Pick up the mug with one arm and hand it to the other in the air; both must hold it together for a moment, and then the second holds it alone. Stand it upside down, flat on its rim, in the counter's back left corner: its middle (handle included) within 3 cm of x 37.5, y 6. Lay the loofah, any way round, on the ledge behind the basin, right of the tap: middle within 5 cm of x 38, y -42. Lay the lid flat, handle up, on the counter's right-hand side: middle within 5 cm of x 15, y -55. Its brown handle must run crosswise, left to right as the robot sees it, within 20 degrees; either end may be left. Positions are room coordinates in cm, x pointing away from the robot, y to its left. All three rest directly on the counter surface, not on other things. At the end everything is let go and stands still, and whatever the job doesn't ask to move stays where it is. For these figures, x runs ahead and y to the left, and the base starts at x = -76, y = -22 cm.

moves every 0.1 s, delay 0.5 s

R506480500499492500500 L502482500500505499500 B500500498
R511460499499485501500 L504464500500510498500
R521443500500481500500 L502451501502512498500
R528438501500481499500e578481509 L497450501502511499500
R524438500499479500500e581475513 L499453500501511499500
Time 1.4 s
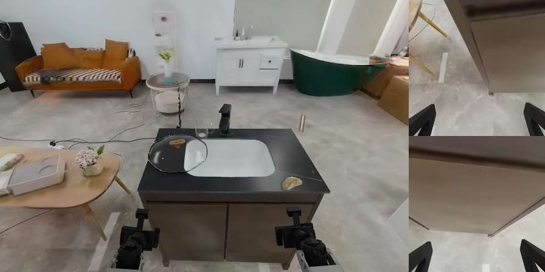C536 R587692359508565576599487501089e582657210 L443692360490565576599516499089e450657210 E500536

R523436499499477500500e584468516 L501452501501512498500
R524437493499476500500e587461513 L501452502502512498500
R525438488498474500500e589454510 L501454502502512499500
R526447476498473500500e588449498 L501460501502513499500
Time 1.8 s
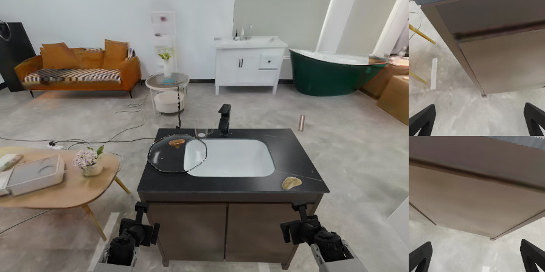C536 R590678359491566575597489521089e597654211 L447678359505565576598512483089e440655210 E500536

R527454465498471500500e586444489 L501464500502513498500
R521466469498477500500e567453488 L498478501501507499500
R520476460497477500500e562452480 L499483501501507499500e474487506
R519483455498477500500e556452475 L503483499501511498500e469483506
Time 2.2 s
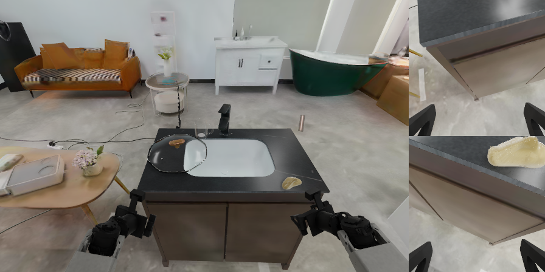C536 R594666359477566571592491538089e615647213 L449663359519565574594509468089e428652213 E500536

R516490463498483499500e541462478 L504487498501510498500
R515495462498483499500e535465478 L496485500502508500500
R513496462498483500500 L500482499502510498500
R509499472498489500500 L502486499501509498500
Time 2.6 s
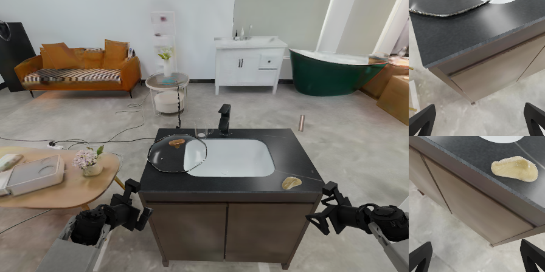C536 R599654353461567563581493558089e634636212 L449652358531563571589507455089e415646216 E500536

R509500471498489500500 L501487500501509499500e477483507
R509495467498485501500 L502485499501511498500e473480509
R509498472498488501500 L500486499501509499500
R511498473498489500500 L498485501502508499500
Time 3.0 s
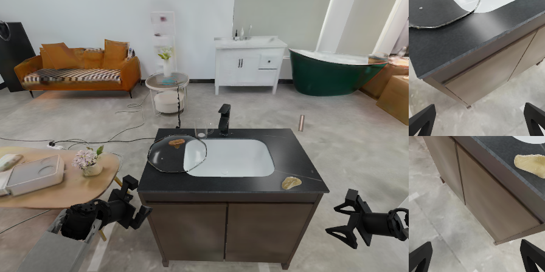C536 R605650339446567551564494576089e649623205 L451646357543562566582505443089e406641218 E500536

R511495468499486501500 L502484499502511498500
R509499471498489501500 L501487500501509498500
R510500473498490500500 L501487500501508499500
R508498473498488501500 L501486500501509498500e485484509
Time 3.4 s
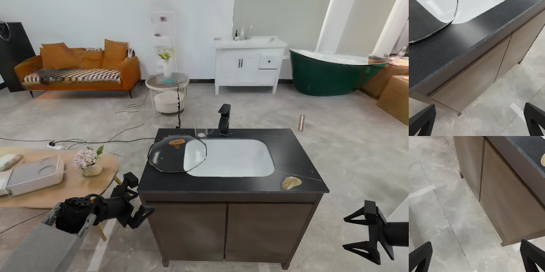C536 R609648327437568537548496588089e656614199 L454641355555560558571502430089e398635221 E500536

R509498473498488501500 L502486499501509498500e485484509
R506499484499494500500 L498491502502505500500
R504499487499495500500 L498492502502504500500
R503499485499494501500 L500493500501504499500
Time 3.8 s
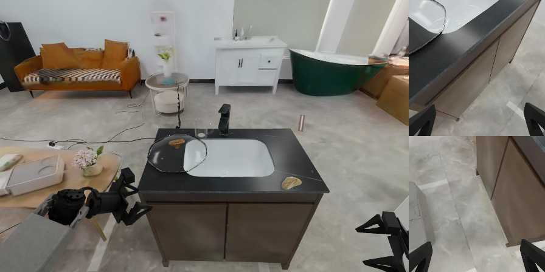C536 R612646318432568528535497594089e660608195 L455637354563558552563501422089e393630224 E500536

R504498486499494501500 L500492501501504499500
R504498489499496501500 L502494501501504499500
R503499490499496500500 L500494501501503499500
R503498491500497500500 L500494501501503499500
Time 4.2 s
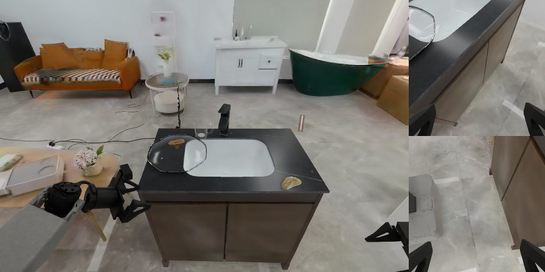C536 R615645310429568518522498597089e661604192 L456633353569557545555500416089e388625227 E500536

R503498491500497500500 L500494501501503499500
R502498491499496501500 L500494501
R501499491499497501500 L500495501501502499500
R500499495 L500497501
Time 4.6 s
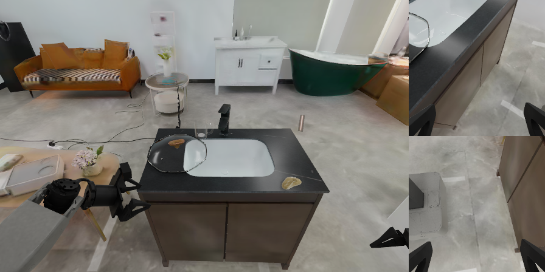C536 R617645305427567512515499599089e662603191 L457631353572556541549500413089e387624228 E500536

R500500497e504493499 L500497502
R499499498e504493500 L499498502
R499499498 L500498501
hold
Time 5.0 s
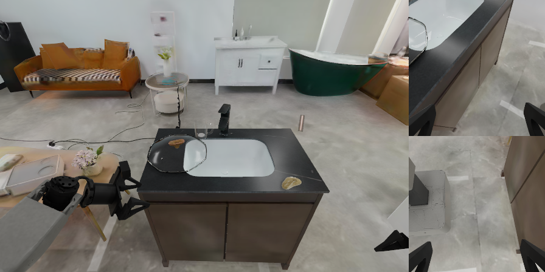C536 R618644303427567509511499599089e662602190 L457630352574555539547500412089e386623229 E500536

hold
E501573
E501573
E501531
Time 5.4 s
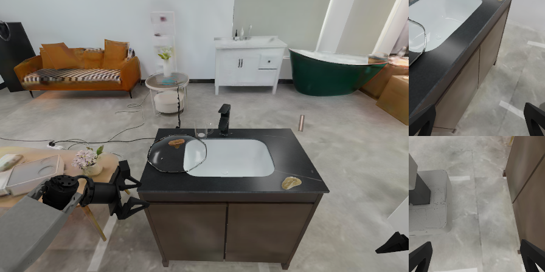C536 R618645302427567508510500599089e663600190 L457630352574555539546500411089e386623230 E500537

hold
hold
B505500500
B510500500
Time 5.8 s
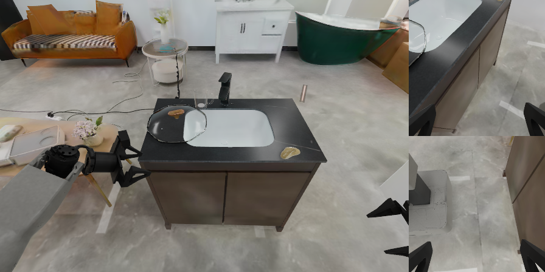C543 R617641298426567507509500600089e663596187 L456626347574555539547500412089e386619224 E500544

B515500500
B519500500
B520500500
B520500500
B520500500
B520501500
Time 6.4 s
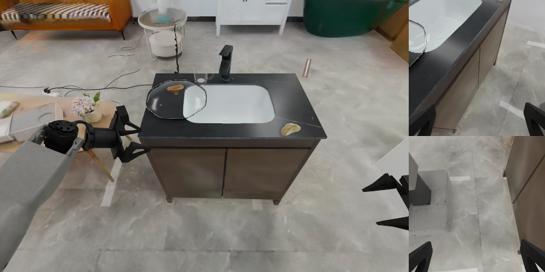C550 R614640304426567506508500600089e661596193 L452626352574555540547500412089e384619228 E500550

B520501500
B520501500
B520501500
B520501500
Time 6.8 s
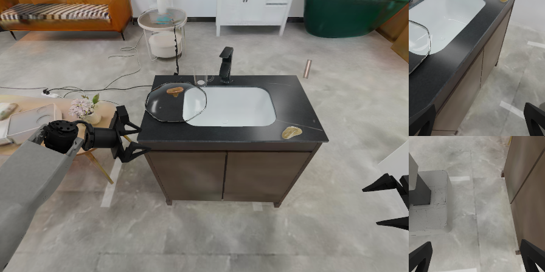C550 R615640305426567506509500600089e662596194 L454625354574555540547500412089e385619230 E500550

B520501500
B520501500
B520501500
B520501500
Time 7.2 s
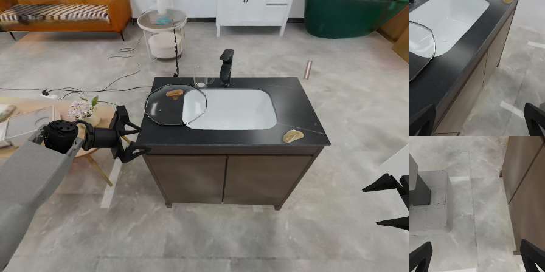C550 R612642304426567507509500600089e659598193 L451627353574555539547500412089e382621230 E500550

B520501500
B520501500
B520501500
B519501500
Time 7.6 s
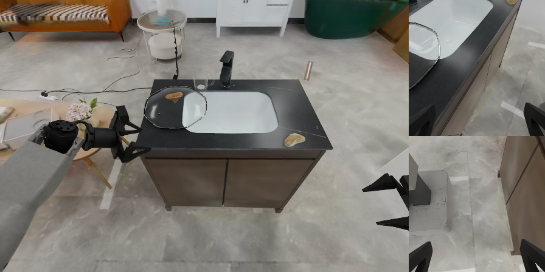C550 R618639307426567506509500600089e666595196 L457624355574555540547500412089e388618232 E500550

B519501500
B519501500
B520502500
B520502500
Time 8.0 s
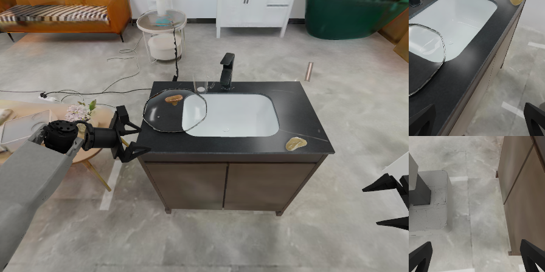C550 R616639304426567506509500600089e663595193 L454624352574555540547500412089e385618228 E500550

B520502500
B520501500
B520501500
B520501500
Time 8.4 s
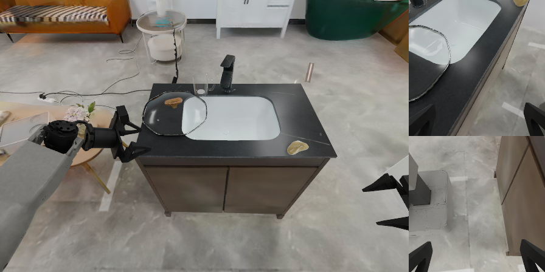C550 R614642304426567507509500600089e660598192 L453627352574555539547500412089e383621229 E500550

B520501500
B520501500
B520501500
B520501500
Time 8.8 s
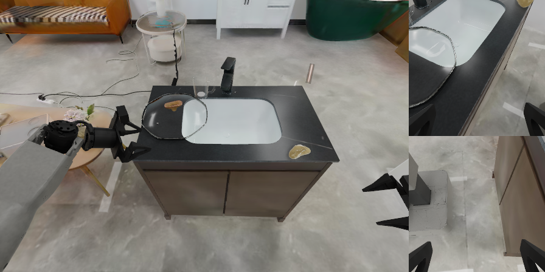C550 R615640301426567507509500600089e662596190 L453626350574555539547500412089e384619226 E500550

B520501500
B520501500
B520501500
B520501500
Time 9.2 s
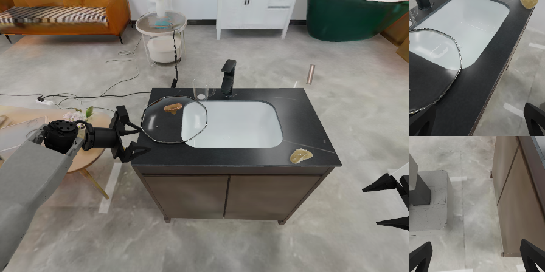C550 R616640301426567507510500600089e662596189 L455625351574555539546500411089e385619228 E500550

B520501500
B520502500
B520502500
B520502500
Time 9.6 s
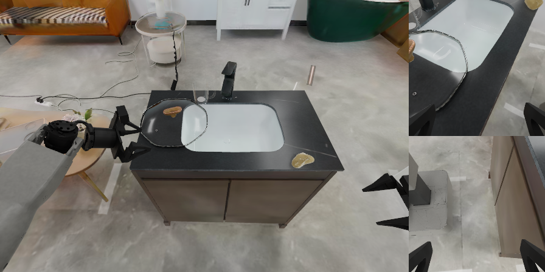C550 R613638303426567507509500600089e659594191 L452623352574555539547500412089e382617228 E500550

B520501500
B520501500
B519501500
B519501500
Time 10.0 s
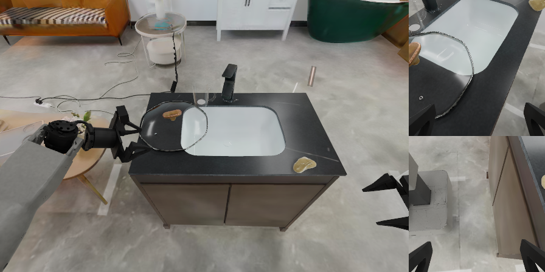C550 R615641301426567507510500600089e661597190 L454626351574555539546500411089e384620228 E500550

B519501500
B520501500
B520501500
B520501500
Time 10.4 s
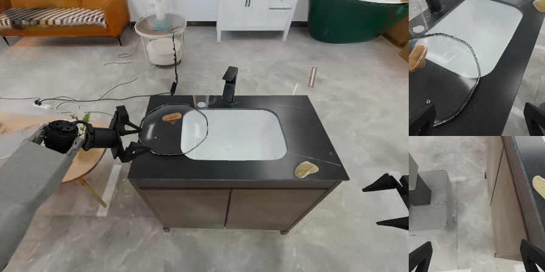C551 R615642300426567507509500600089e661598189 L454627350574555539546500411089e384621227 E500550

B520501500
B520501500
B520501500
B520501500
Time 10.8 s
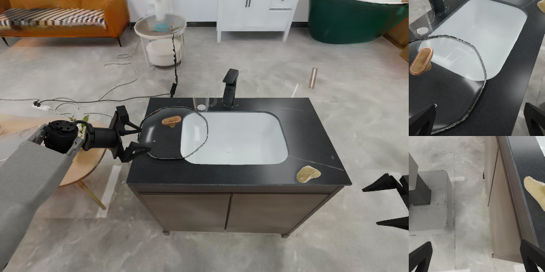C552 R615641302426567507509500600089e661597191 L453627351574555539547500412089e384620228 E500550

B520502500
B520502500
B520502500
B520501500
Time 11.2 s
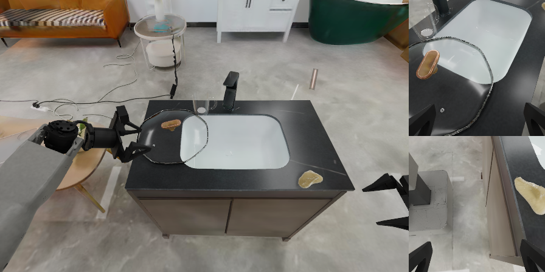C550 R612640304426567507509500600089e659596192 L451625353574555539547500412089e382619230 E500550

B520501500
B520501500
B520501500
B520501500
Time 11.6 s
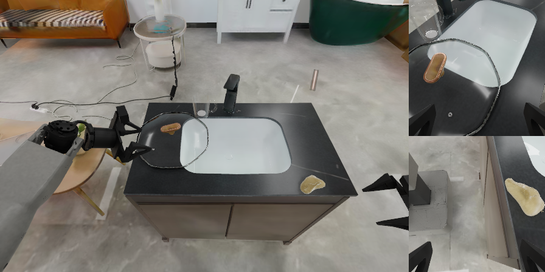C550 R614640303426567507509500600089e661596192 L453625352574555539547500412089e384618228 E500550

B520501500
B520501500
B520501500
B519501500
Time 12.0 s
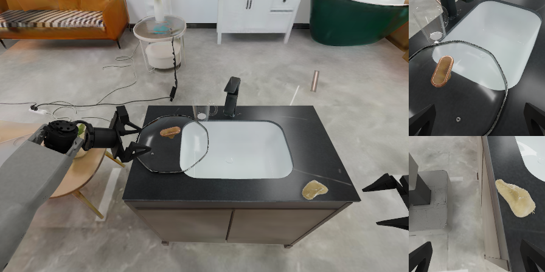C550 R613642303426567507510500600089e659598191 L452628352574555539546500411089e382621229 E500550

B519501500
B519501500
B520501500
B520502500
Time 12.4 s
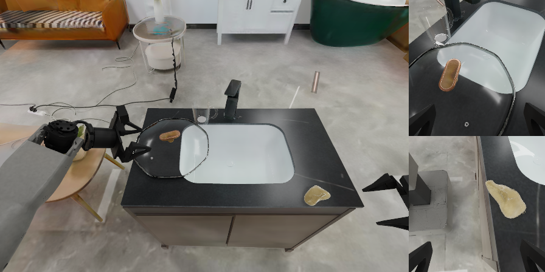C550 R616638305426567507509500600089e663593194 L455623354574555539547500412089e386616231 E500550

B520502500
B520502500
B520501500
B520501500
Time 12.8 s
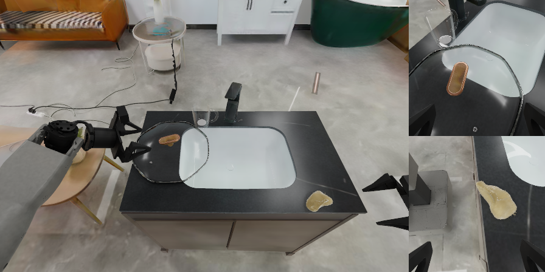C550 R613641303426567508510500599089e659596191 L452626353575555538546500411089e382619231 E500550

B515501500
B510501500
B505501500
hold
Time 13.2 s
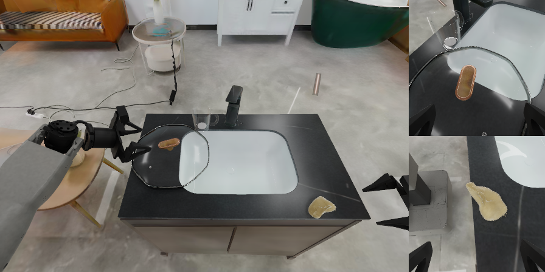C550 R614642306426567506508500600089e662598195 L452627353574555540548500412089e385621228 E500550

hold
hold
R496503503500493499500
R492507507500486498500
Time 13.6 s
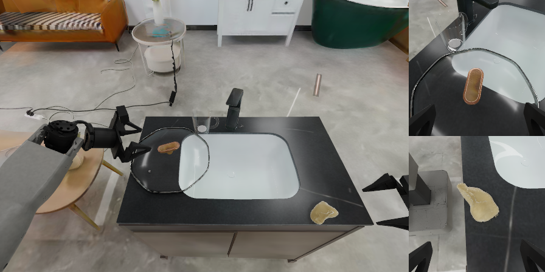C551 R611639303426567507509500600089e658595191 L450625351574555539547500412089e381618228 E500550

R492506512501482496500
R495500517503483496500e516473544
R494500517503483496500e512478544
R493503515502481495500e505491543
R493503515502481496500e499503541
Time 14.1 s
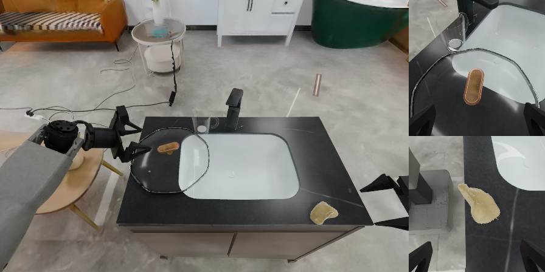C551 R608643302426567499500501600089e660593196 L450625351574555539547500412089e381618228 E500550

R492505515502480496500e495508540
R492505515502480496500e494509540
R494503514502484497500e497503534
R494502514502485497500e496503533
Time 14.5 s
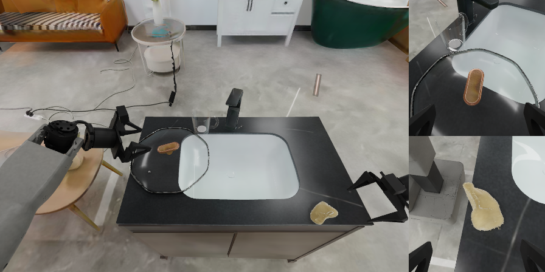C551 R606644305429570488483500599089e663588207 L450625351574555539547500412089e381618228 E500550

R494503513502485497500e495504532
R494502513502486497500e495504530
R494502514502486497500e494505529
R495501512502489498500e496502525
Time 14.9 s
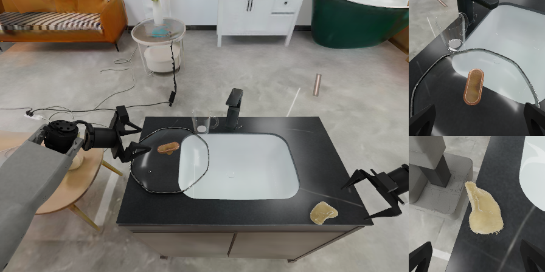C551 R604645307433571479470500595089e663588214 L450625351574555539547500412089e381618228 E500550

R497499510502493498500e497500517
R499497508501497499500
R501497505
hold
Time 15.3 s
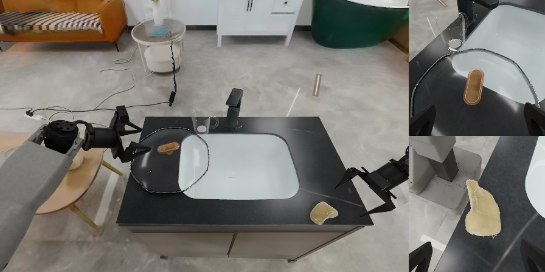C551 R602647309438573471458500591089e662589221 L450625351574555539547500412089e381618228 E500550

hold
hold
hold
hold
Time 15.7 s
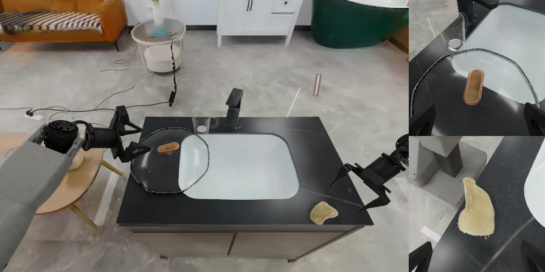C551 R601647312442575468451500587089e661589226 L450625351574555539547500412089e381618228 E500550

hold
R491511495500498500500
R482521491500496500500
R483518492500497500500
R482515492e501497503
R487513494e503492503
R493509496
R496502502
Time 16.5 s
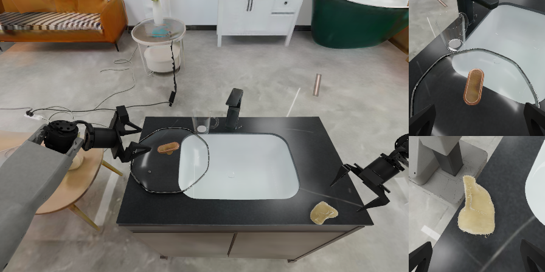C551 R601649311443575467450500587089e661590227 L450625351574555539547500412089e381618228 E500550

R494504498
R494506497
R493506496e502495503
R493507496e502494504
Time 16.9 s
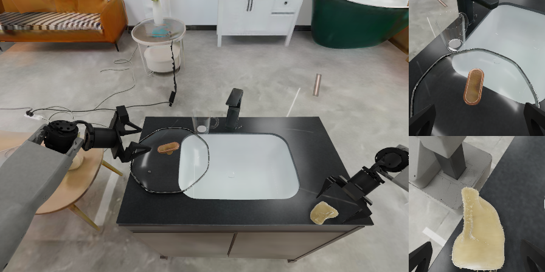C551 R593658307443574465448501586089e660593227 L450625351574555539547500412089e381618228 E500550

R496503498
R499499503
R498501500
R497502499
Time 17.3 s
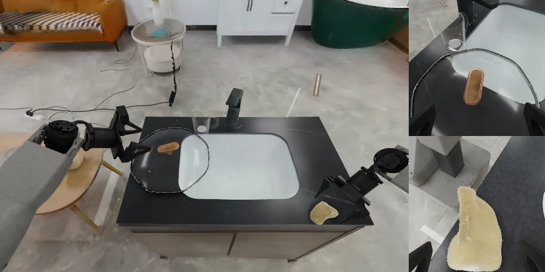C551 R591661306443575465448500586089e660593227 L450625351574555539547500412089e381618228 E500550

R498501499500499500460
R499501499500499500460
R500500500500500500460
R500499500500500500460
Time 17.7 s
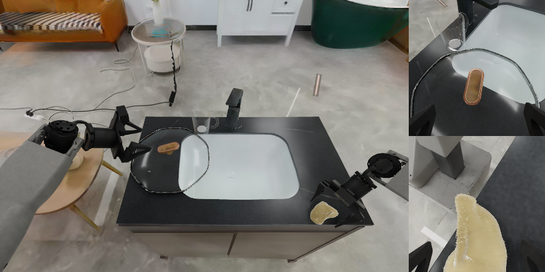C551 R590662305443574465448500585089e660592228 L450625351574555539547500412089e381618228 E500550

R500499500500500500460
R500500500500500500460
R500500500500500500460
Re502495501
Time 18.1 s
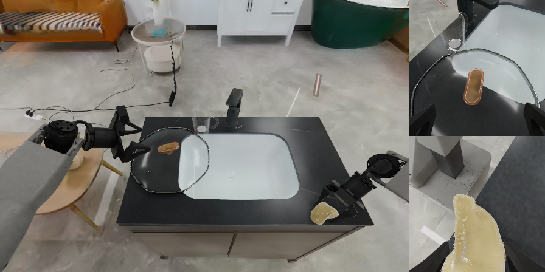C551 R589662305443575465448500585048e660592228 L450625351574555539547500412089e381618228 E500550

hold
R501499501
R502498502
hold
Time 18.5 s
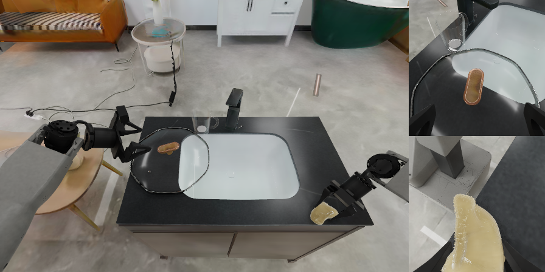C551 R589662305443575465448500585048e660592228 L450625351574555539547500412089e381618228 E500550

hold
hold
R500489500
R499478501
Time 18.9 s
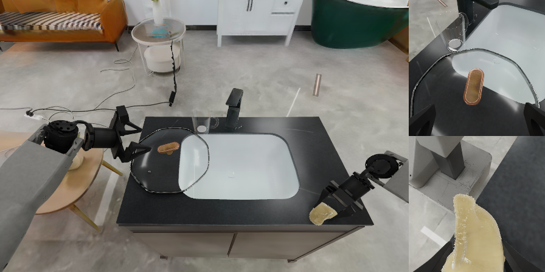C551 R589662305443574465447500585048e660592228 L450625351574555539547500412089e381618228 E500550

R497470509501502500490
R496466518501503500490
R494477528501507500490
R490489535501510500490
R488497537500511501490
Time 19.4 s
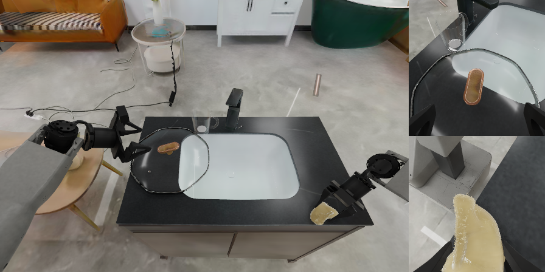C551 R589661305443574464447501585048e660591228 L450625351574555539547500412089e381618228 E500550

R486499536500510501490e488514520
R487499538500511501490e488512520
R489496541501512500490
R492496527501507501490
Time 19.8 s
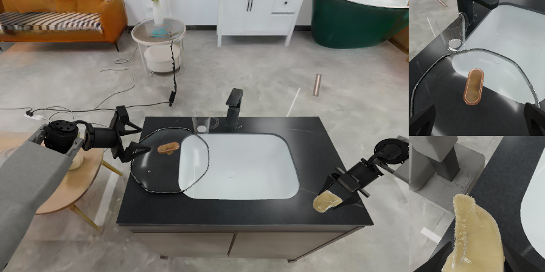C551 R588651312442575469454500589048e661589231 L450625351574555539547500412089e381618228 E500550

R491498525501506501490
R490499530500509500490
R489499538500512500490
R489497525501507501490
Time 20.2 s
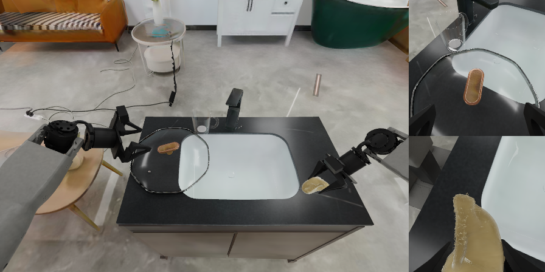C551 R584651326437575478468501595048e656594237 L450625351574555539547500412089e381618228 E500550

R490498525500507501490
R490500531499509500490
R491499540500512500490
R489496526501507501490
